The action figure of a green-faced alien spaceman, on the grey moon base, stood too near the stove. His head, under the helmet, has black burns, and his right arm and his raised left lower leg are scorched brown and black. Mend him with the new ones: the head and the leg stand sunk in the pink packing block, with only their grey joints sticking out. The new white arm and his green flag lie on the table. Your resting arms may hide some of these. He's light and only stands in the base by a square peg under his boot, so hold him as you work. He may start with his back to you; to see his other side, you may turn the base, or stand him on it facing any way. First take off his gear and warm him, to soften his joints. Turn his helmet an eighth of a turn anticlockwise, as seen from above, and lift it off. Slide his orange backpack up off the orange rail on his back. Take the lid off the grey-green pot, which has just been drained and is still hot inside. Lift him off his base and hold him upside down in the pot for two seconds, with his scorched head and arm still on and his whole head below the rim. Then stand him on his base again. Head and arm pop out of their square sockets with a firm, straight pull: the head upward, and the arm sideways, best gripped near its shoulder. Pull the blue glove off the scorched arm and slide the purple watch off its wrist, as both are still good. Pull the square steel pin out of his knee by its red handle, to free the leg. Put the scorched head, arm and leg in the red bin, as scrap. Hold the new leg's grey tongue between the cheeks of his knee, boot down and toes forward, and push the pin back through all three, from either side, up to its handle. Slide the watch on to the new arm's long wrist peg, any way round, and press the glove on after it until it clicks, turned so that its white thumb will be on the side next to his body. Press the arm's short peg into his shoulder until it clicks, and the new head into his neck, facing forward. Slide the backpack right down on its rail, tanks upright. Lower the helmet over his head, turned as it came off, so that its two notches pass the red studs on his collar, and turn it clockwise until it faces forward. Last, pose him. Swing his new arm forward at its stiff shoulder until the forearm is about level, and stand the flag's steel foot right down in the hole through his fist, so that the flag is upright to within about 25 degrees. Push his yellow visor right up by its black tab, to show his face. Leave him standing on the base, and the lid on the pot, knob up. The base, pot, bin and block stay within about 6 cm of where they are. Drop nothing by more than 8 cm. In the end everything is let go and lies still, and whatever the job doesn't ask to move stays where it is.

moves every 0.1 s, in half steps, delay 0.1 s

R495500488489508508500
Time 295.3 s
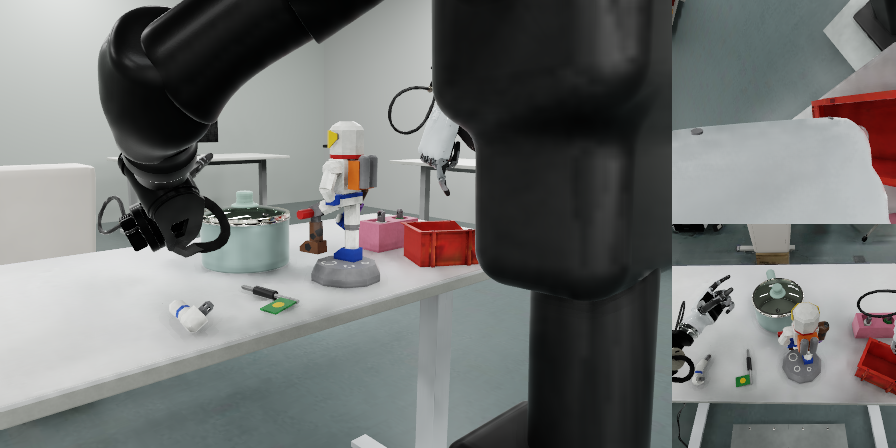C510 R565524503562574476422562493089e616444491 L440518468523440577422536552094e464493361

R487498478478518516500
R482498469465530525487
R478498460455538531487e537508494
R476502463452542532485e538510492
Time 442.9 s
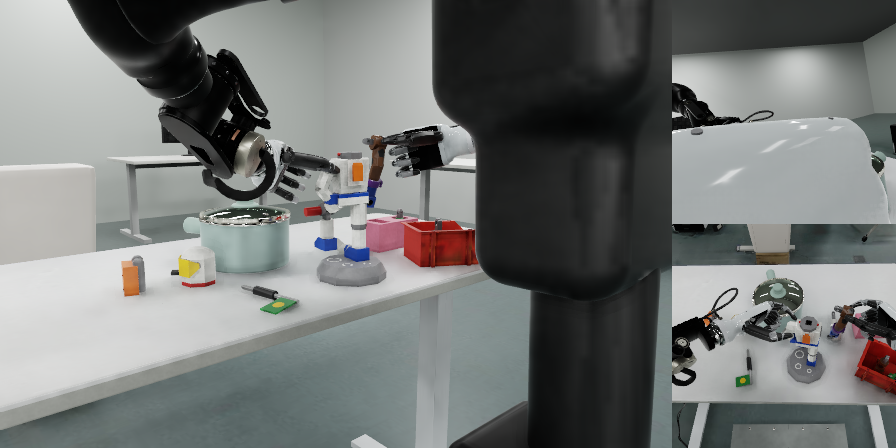C510 R517505491410463476465529589025e634485481 L497517466588500547453501588043e457474362

R419418535453500517490 L463496488
R412416531460496518490 L466494492498500504500
R428434522470494514490 L475474514494504512500
R444444512481494511490 L480458535489506521500
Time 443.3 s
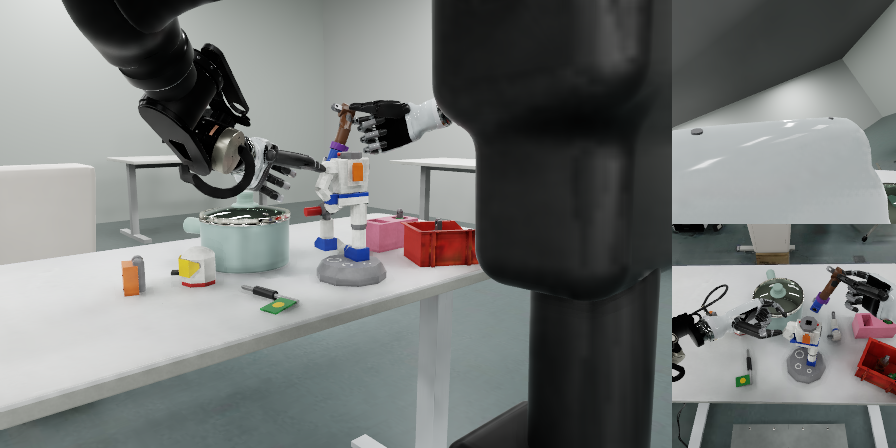C510 R502490498415449489460551576025e624488484 L490516465589504546454502589043e456470362

R467468508488496505490 L481438551487508529500
R478476504493496505490 L479432554485510533500
R489490503 L482430558486510536500
R495494502 L488436559484510537500
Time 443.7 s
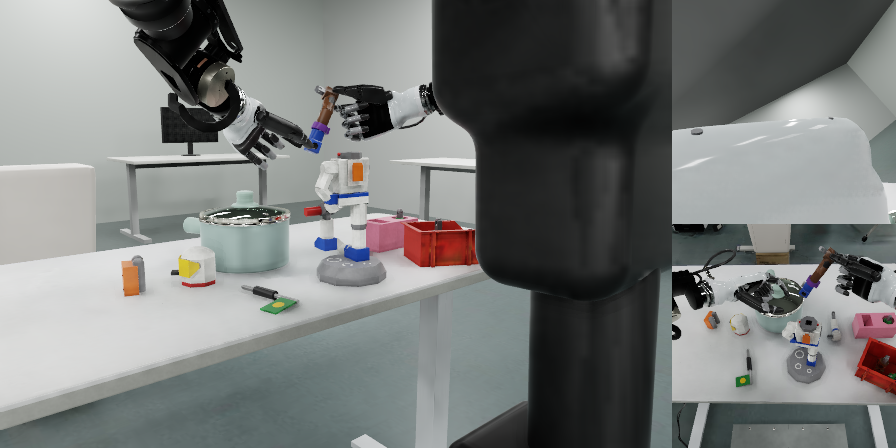C510 R498486499416446491457555572025e619488486 L486506473588526540458503591043e456459367

L494446555481512542500
L498454553480514544500
L507472548475516548500
L512484547472516555500
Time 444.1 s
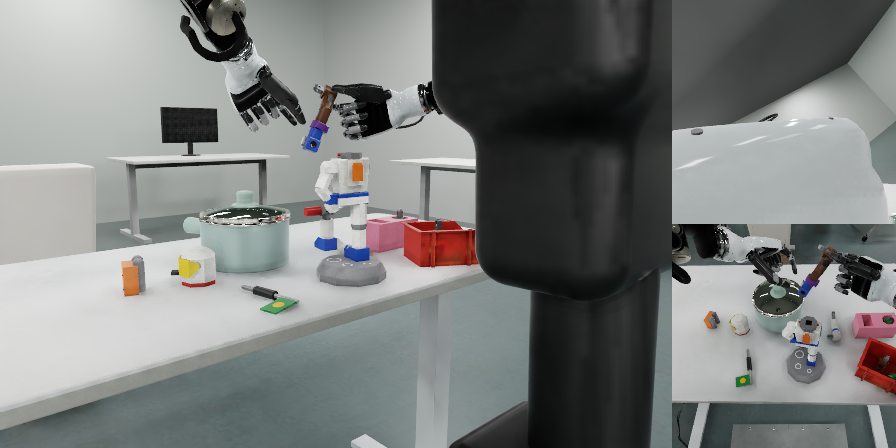C510 R497486499417446490456555572025e618488486 L484497484576560524465506593043e463446382

L520494535477516549500
L522502527482514540500
L513506514489506521500
L510498507496502507500
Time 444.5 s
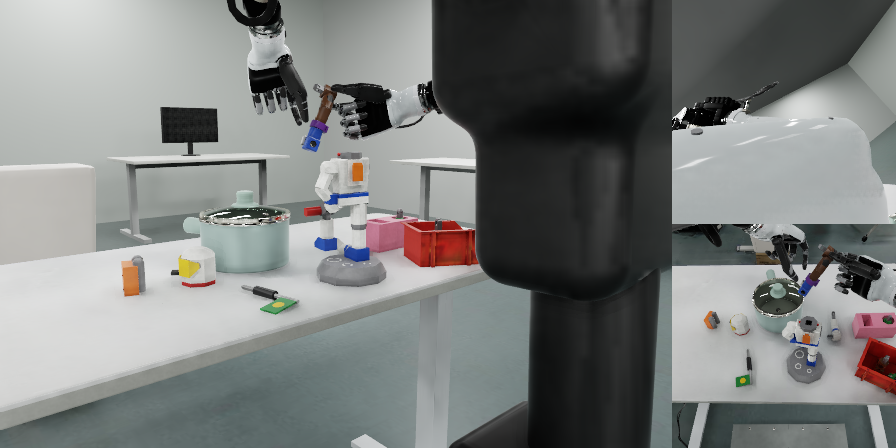C510 R497486499417446490456555572025e618488486 L486498489559580510470510595043e472440394

hold
L504498502
L504500500
L504500500
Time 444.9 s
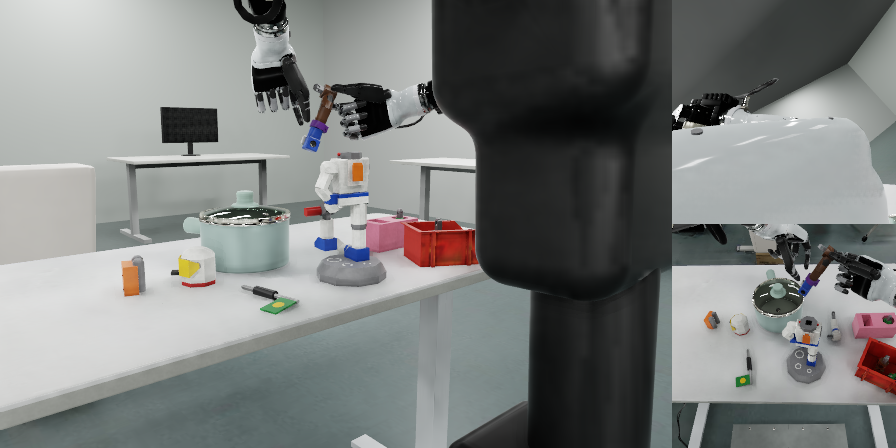C510 R497486499417446490456555572025e618488486 L486497490557582509470511595043e473440395

L504498500
L504498502
L504498502
L504500502
L504500500
L504500500
L504500500
L511508501499500497500
L516518504500496496500
L523526503
L526530502
L521524502
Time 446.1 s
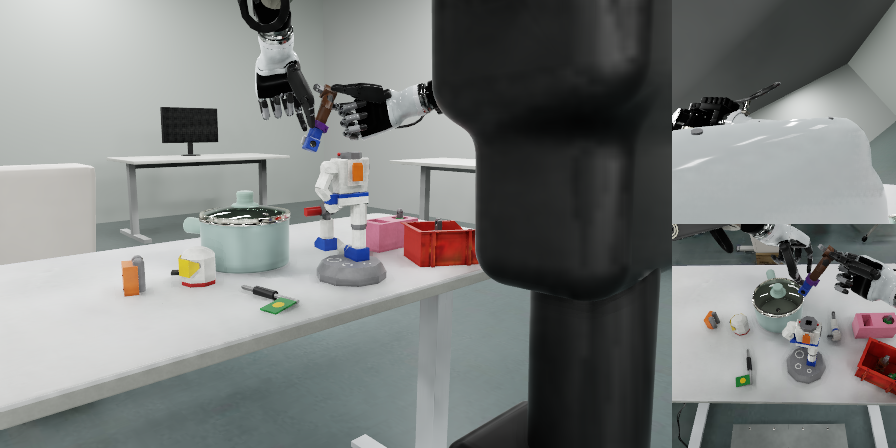C510 R497486499417446490456555572025e618488486 L489501490558581511468511594043e473441396

L518520500
L511512501498502499460
L507506499498502499460
L502502501500500500479
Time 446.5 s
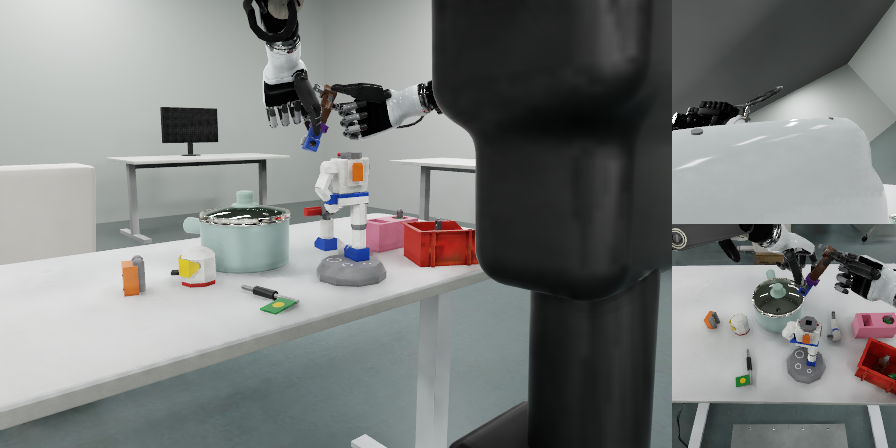C510 R497486499417446491456555572025e618488486 L491503491559580510469511594023e474442397

L502502501500500500482
L503502499500500500482
L501502498500500500482
hold
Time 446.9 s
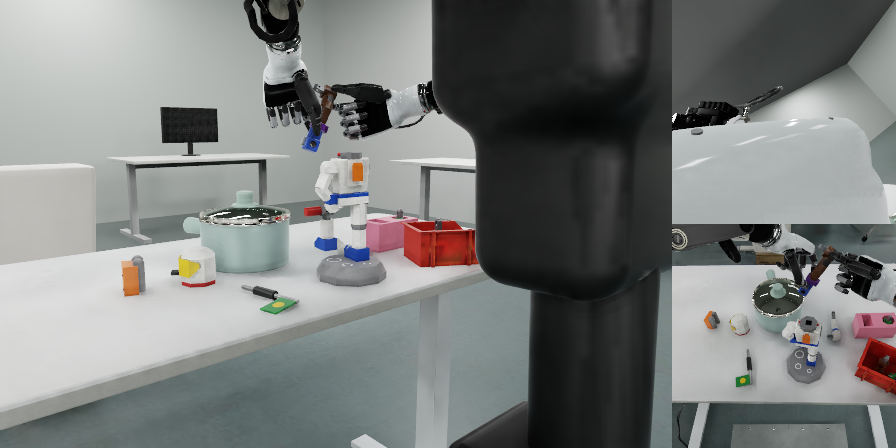C510 R497486499416446491457555572025e618488486 L491504491559580510469511594022e474442397

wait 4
L500504500
L498510499
L495514497
L492520494
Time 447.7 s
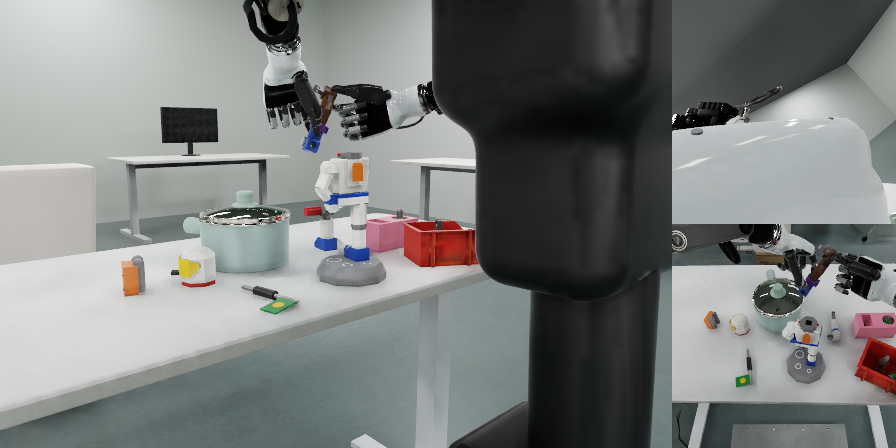C510 R497486499416446491457555572025e618488486 L491504491559580510469511594022e473443397

L490524493
L494520495
L491518495
L495512497
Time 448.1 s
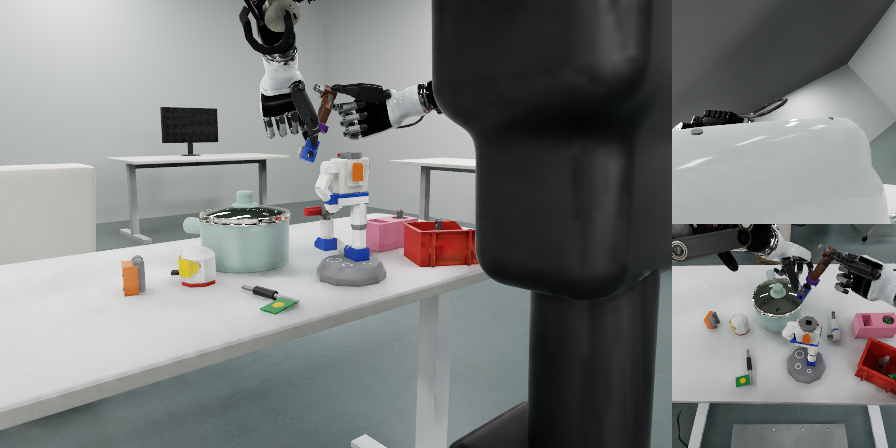C510 R497486499417446491456555572025e618488486 L490509489559580510469511594022e473445396

L496504500
hold
hold
L490508493501496498490
L482516482504492497490
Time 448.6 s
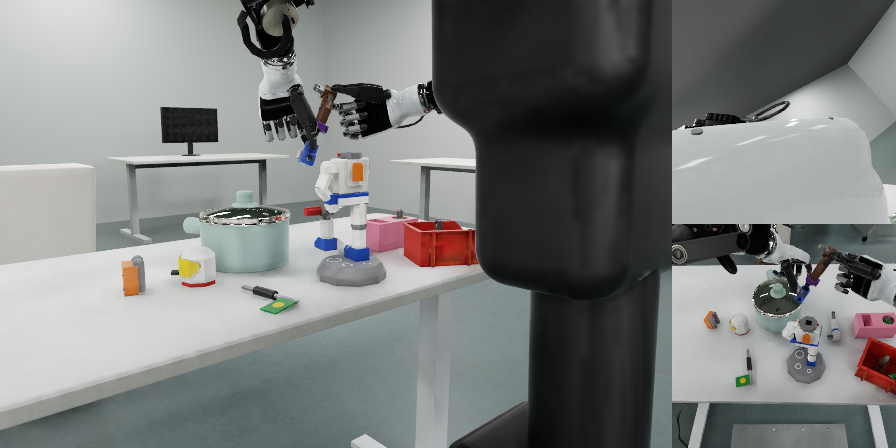C510 R497486499417446491456555572025e618488486 L489510489559580511468511594022e470446394

L462538456508482493490
L447554437512476490490
L431570420511470488490
L431572415512470486490
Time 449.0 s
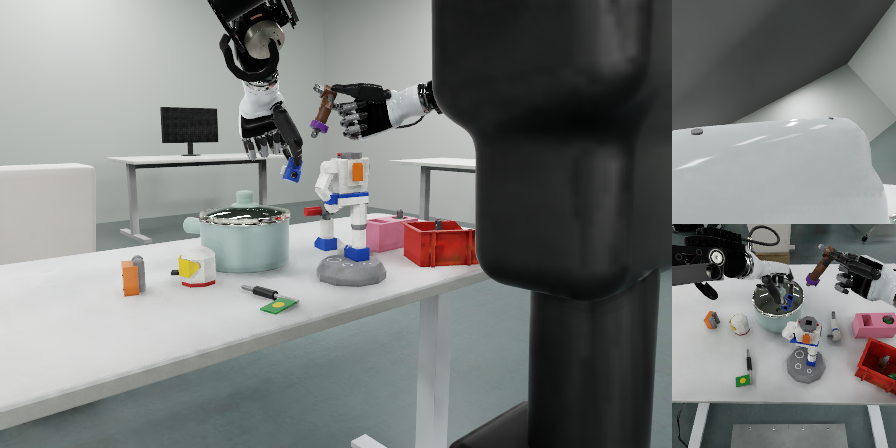C510 R497486499417446491456555572025e618488486 L481518480561576524457506590022e463449385

L428576412512468486490
L430576413514468487490
L430578413514468487490
L430578413512466486490
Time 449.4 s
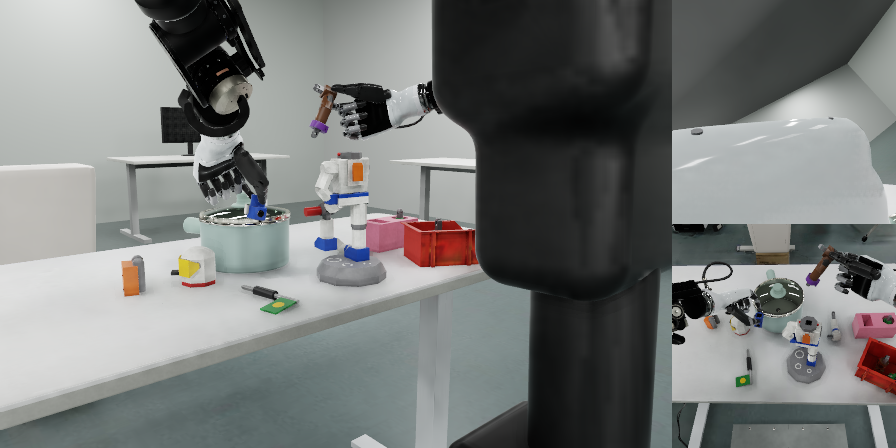C510 R497486499417446491456555572025e618488486 L467532464560566545438502579022e456458368

L430578413511466488490
L432576414513468488490
L441566427510474489490
L451552441507478490490
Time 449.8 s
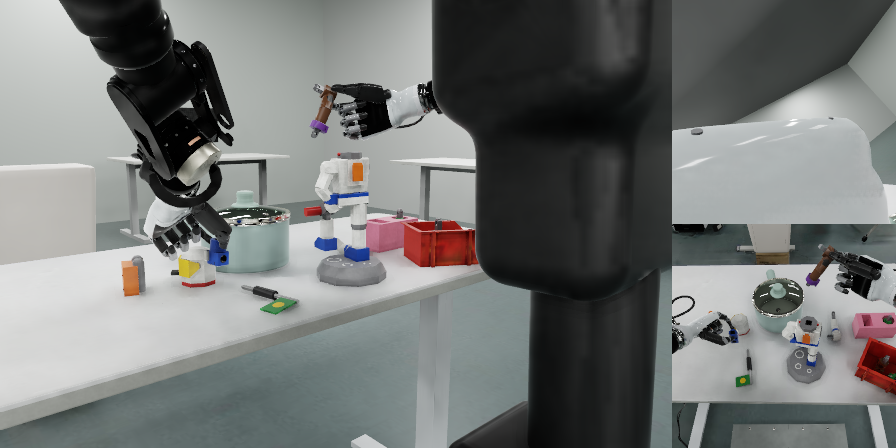C510 R497486499417446491456555572025e618488486 L454547447553556564423501564022e455467355

L473540473505488496490
L488542487
L501528503
L501520503e506526496
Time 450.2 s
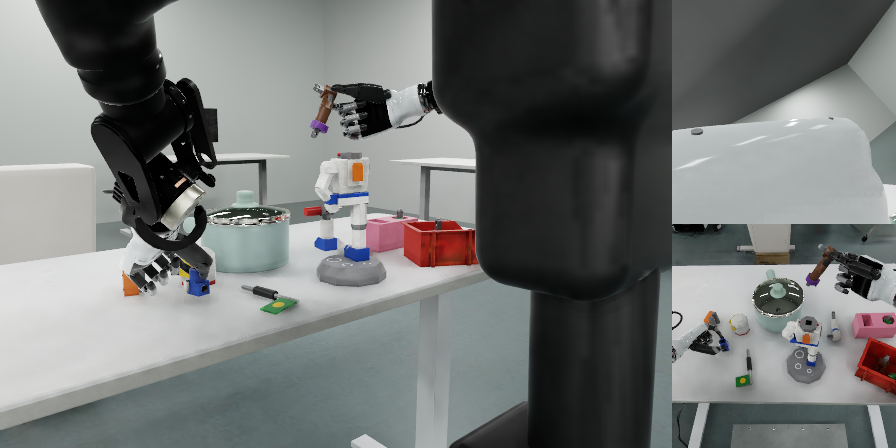C510 R497486499417446491456555572025e618488486 L449555441550553569419502558022e456473352

L500508504e505518494
L500504500
hold
hold
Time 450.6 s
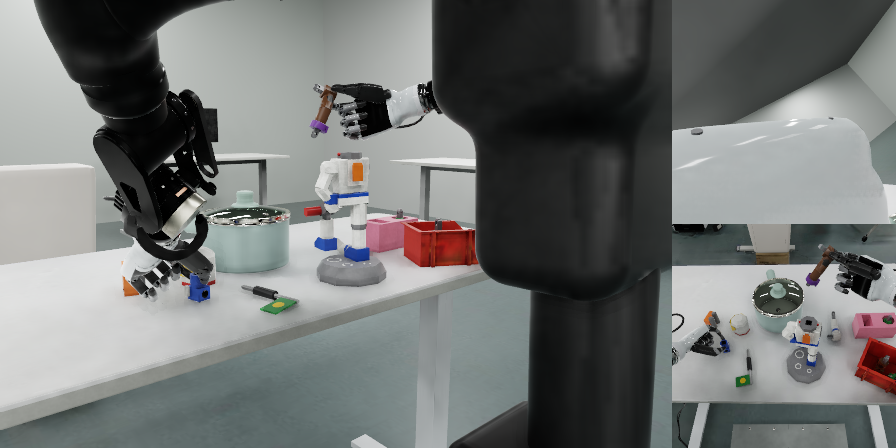C510 R497486499417446491456555572025e618488486 L449557442550552569418502558022e457476351

L500502500500500500527
L500502500500500500527
L500502500500500500519
L501500503500500500505
hold
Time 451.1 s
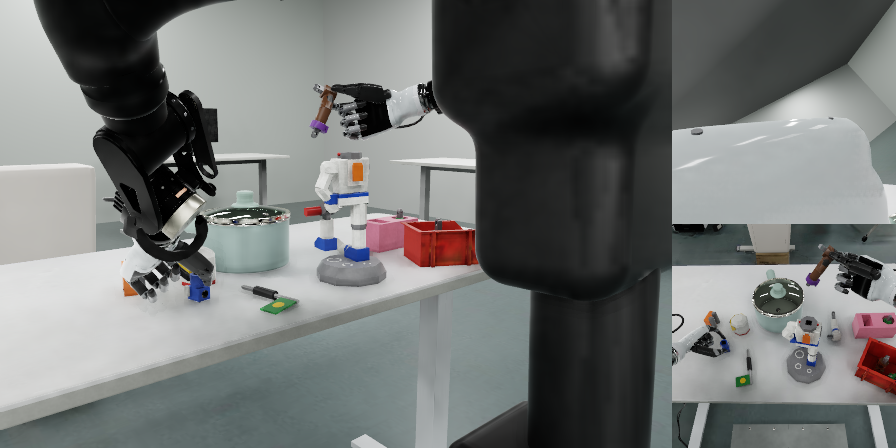C510 R497486499417446491456555572025e618488486 L449557442550552569418502558039e457475351

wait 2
L499498502
L498498499
L488488487
L481480477
L480474478
L487472486502502501500
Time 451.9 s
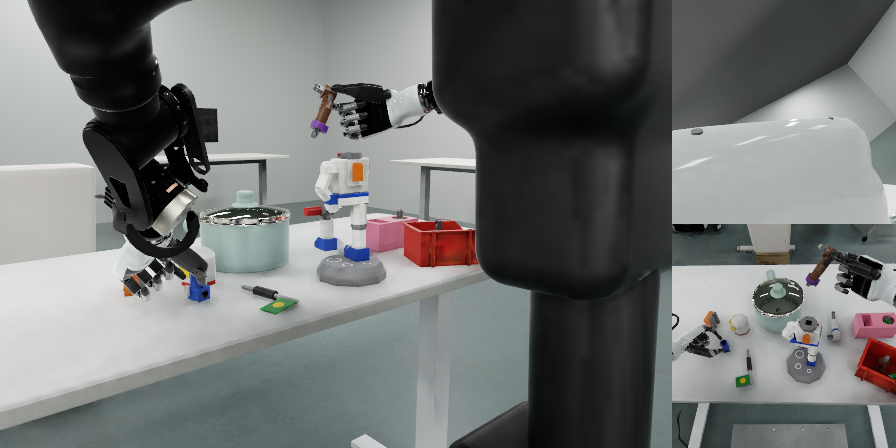C510 R497486499417446491456555572025e618488486 L447555439550553569418502558039e456474349

L507462513501508498500
L521454533501512498500
L540434559502520496505e495478513
L549420570502524496505
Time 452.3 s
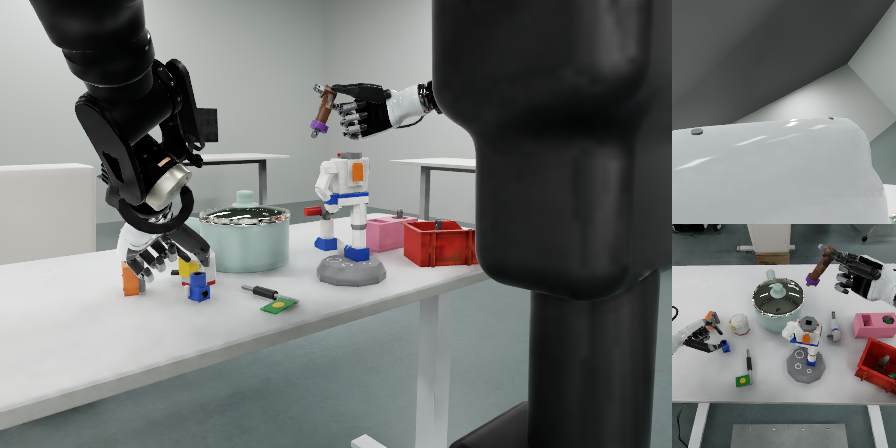C510 R497486499417446491456555572025e618488486 L450548442556552565423504563039e455469349

L553408581505526496505
L558410584503526495505
L558410584503526495505
L556408583502526496500
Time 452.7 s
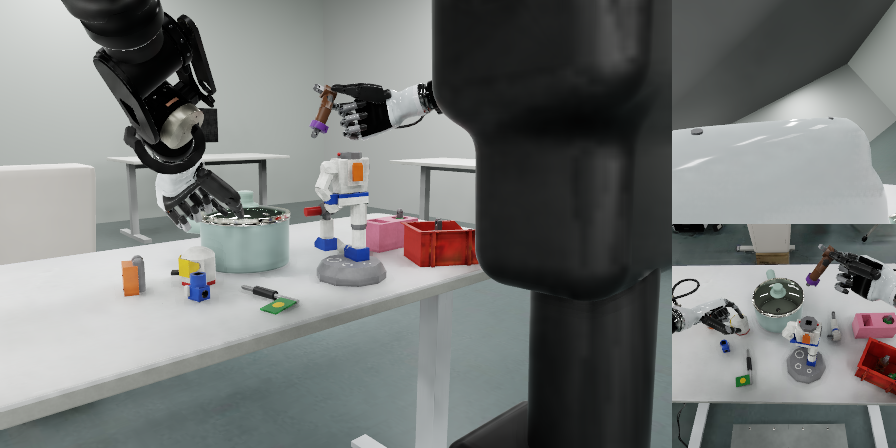C510 R497486499417446491456555572025e618488486 L461532457569549553436507576042e455464356

L556410583502526496500
L558408584503526495500
L558410584503526495500
L558410584503526495500
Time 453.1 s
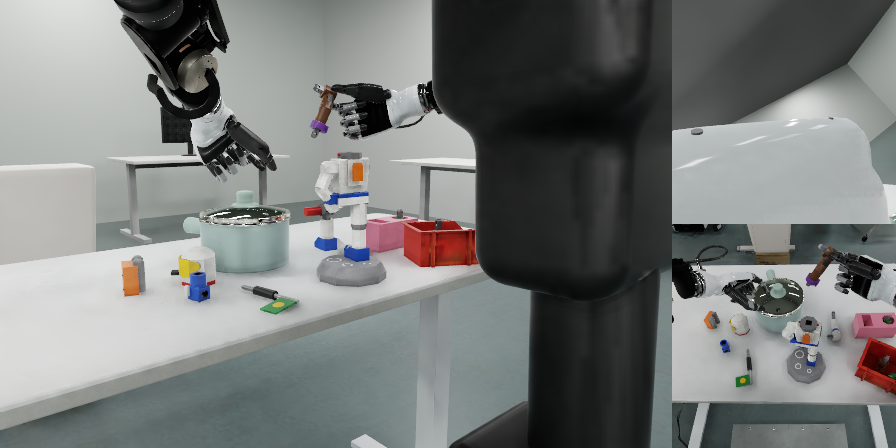C510 R497486499417446491456555572025e618488486 L473515473580546539451510587043e456459368

L555416577503526495500
L553422572502524496500
L538444553502516496500
L527462534504510497500
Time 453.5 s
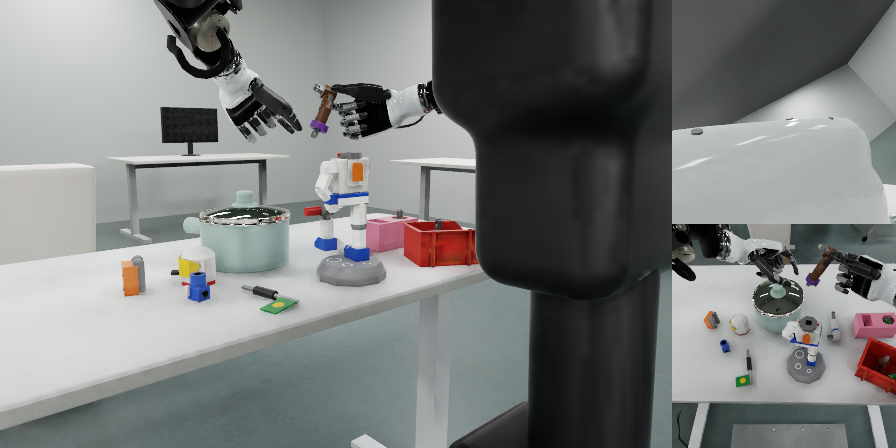C510 R497486499417446491456555572025e618488486 L484498488587542524469510594043e462456384

L511484514
L505490507
L499496502
L500496500
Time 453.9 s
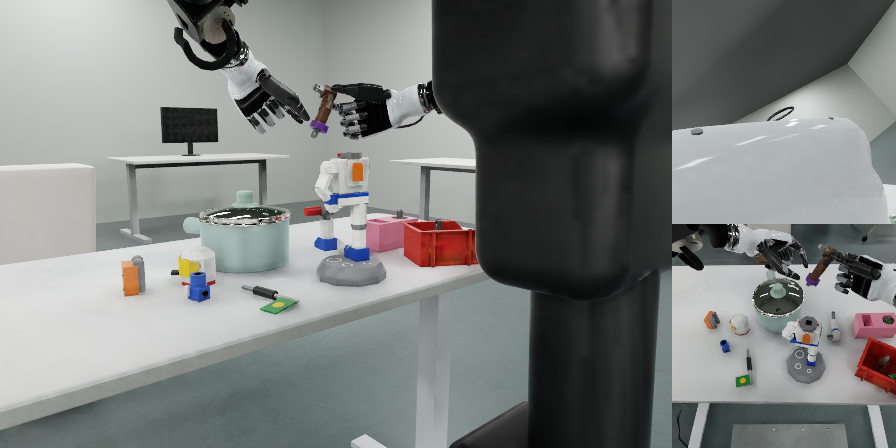C510 R497486499417446491456555572025e618488486 L485497490588542523470510595043e464455388

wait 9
L511504505
L520508508
L532512507
L535516507
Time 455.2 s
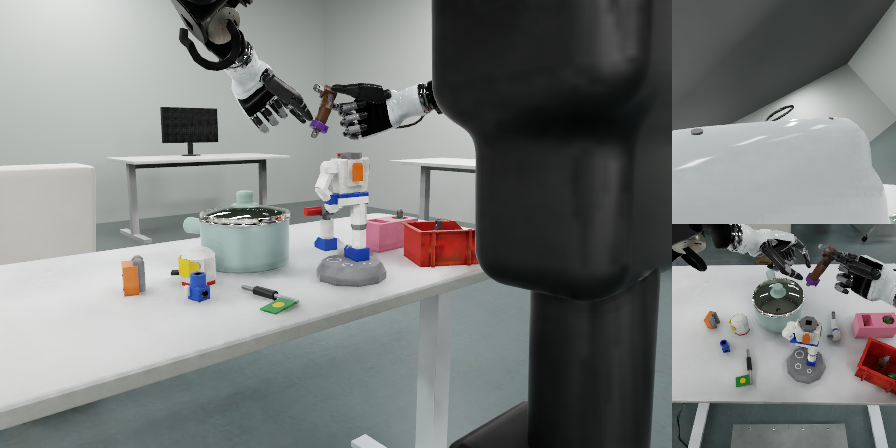C510 R497486499417446491456555572025e618488486 L488497491587542524470509595043e464455388

L529516506
L521514504
L511508501498500499460
L507506499498500499460
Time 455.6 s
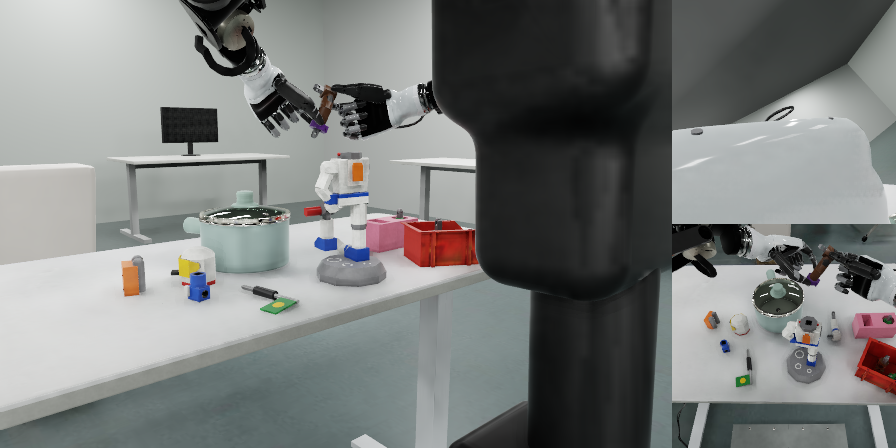C510 R497486499417446491456555572025e618488486 L492499492588542523470510595035e465456389

L504504500498500499477
L503504499500500500477
L503504499500500500477
L503504499
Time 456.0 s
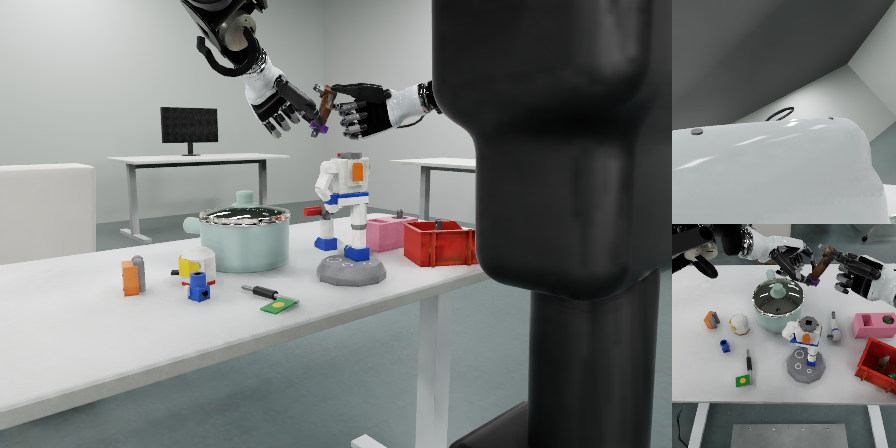C510 R497486499417446491457555572025e618488486 L492499492587543523470510595027e465456389

L503504499
L503504499
L503504499
L503504499
L501506498
L498512499
L495518497
L492524494
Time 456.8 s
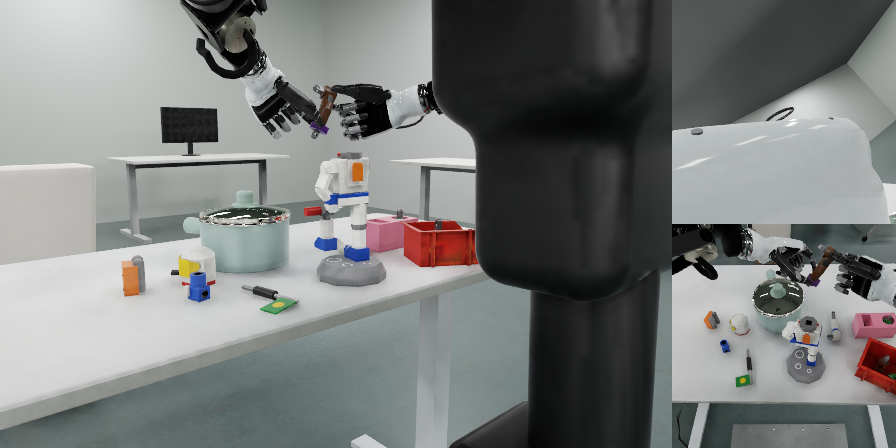C510 R497486499416446491457555572025e618488486 L492500492588542524470509595027e465457389

L492526494
L489524495
L489524495
L490524493
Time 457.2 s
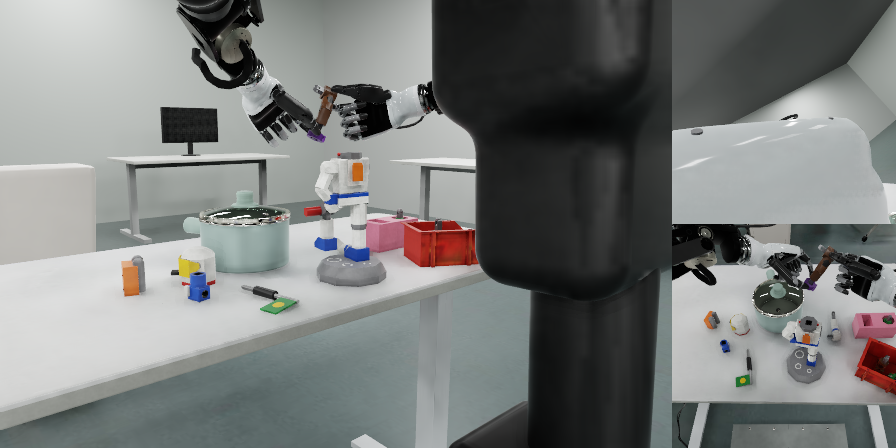C510 R497486499416446491457555572025e618488486 L491504491588542523470510595027e465458389

L490524493
L492514498
L493506501
hold
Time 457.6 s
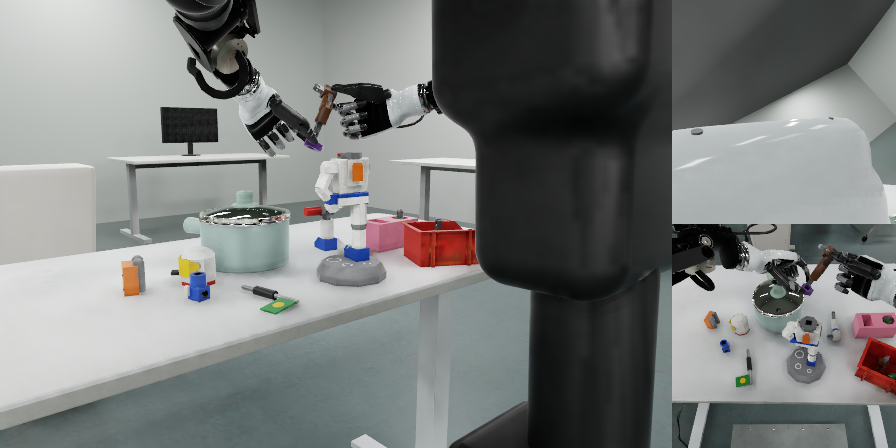C510 R497486499417446491456554572025e618488486 L490507490588542523470510595027e464460389

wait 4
R517506497504498493490
R531510496507496486490
R569520497518492469490
R598530498525488455490
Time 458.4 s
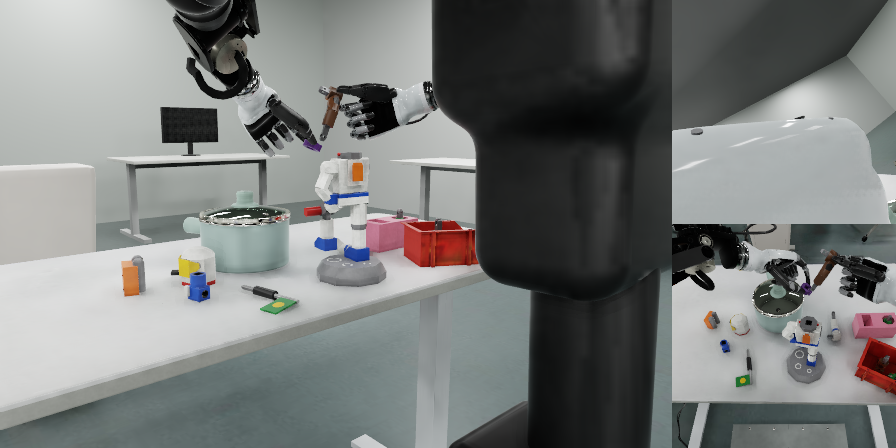C510 R501487498413453486458555572025e622484486 L489507490588542523470510595027e464460389

R617538508534486446490
R622550513537486440490
R614564523538486439490e551396488
R605574527537486440490e530416490
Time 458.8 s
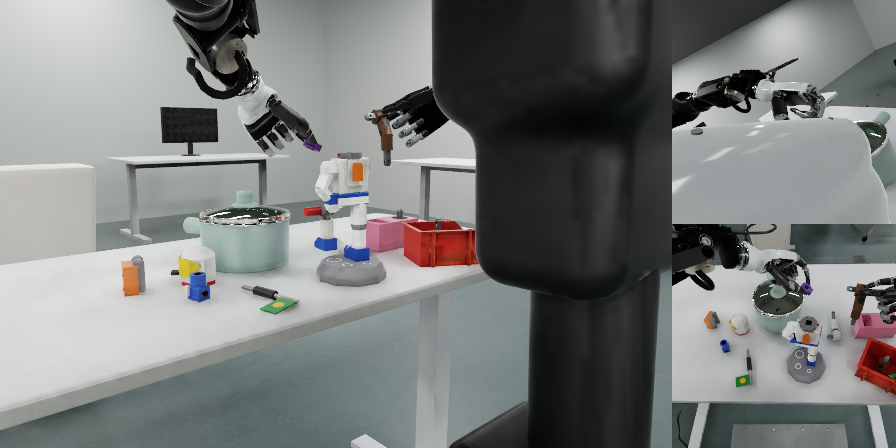C510 R524499497405495469471554579025e636467486 L489507490588542523470510595027e464460389

R585568541539486446490
R570584538534484448490
R552582538529486452490
R535566545530486459490
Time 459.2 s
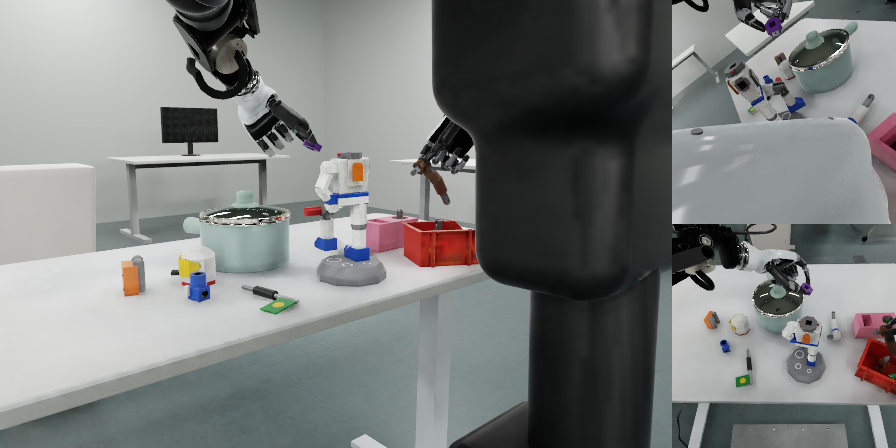C510 R543521502418542462483545588025e637455486 L489507490588542523470510595027e464460389

R506540537525488477490
R494536521514492489490
R500550504505496496490
R502556501e470502510
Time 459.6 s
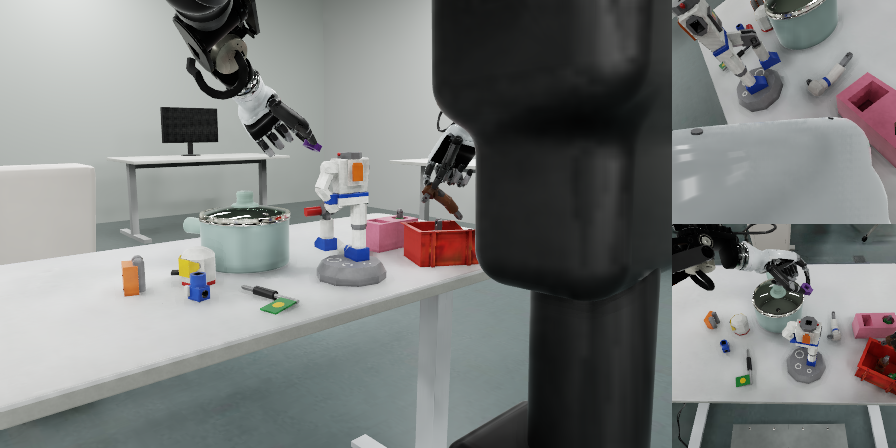C510 R547533508429561464483535592025e628451490 L489507490588542523470510595027e464460389

R504550497e469496509
R487524504
R492514503
R500508500
